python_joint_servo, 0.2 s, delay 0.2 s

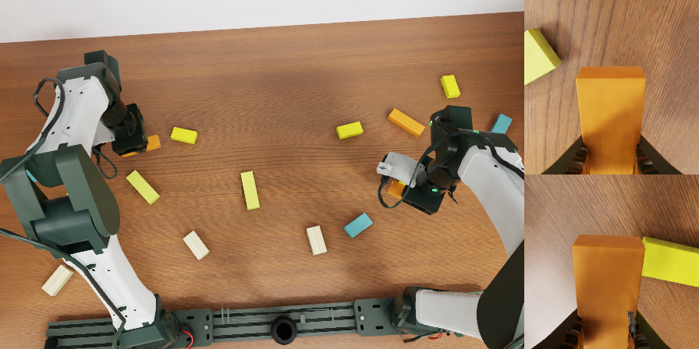R joints -11 88 54 -57 1 -67, 238 -294 70, -1 -2 -100, 83 -55 0, 28. L joints 9 124 98 -65 1 -94, 405 306 58, -1 -3 -100, 97 23 -1, 28. Camera 54 31 787, 33 -1 -94, -6 -100 -1
right.servo_j([-0.188, 1.538, 0.943, -0.996, 0.016, -1.175])
right.gripper.move(0.028)
left.servo_j([0.149, 2.162, 1.708, -1.137, 0.016, -1.647])
left.gripper.move(0.028)

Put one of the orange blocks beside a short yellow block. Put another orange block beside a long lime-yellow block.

right.servo_j([0.254, 1.757, 1.218, -1.025, 0.054, -0.988])
right.gripper.move(0.000)
left.servo_j([-0.086, 2.014, 1.533, -1.090, -0.025, -1.750])
left.gripper.move(0.000)
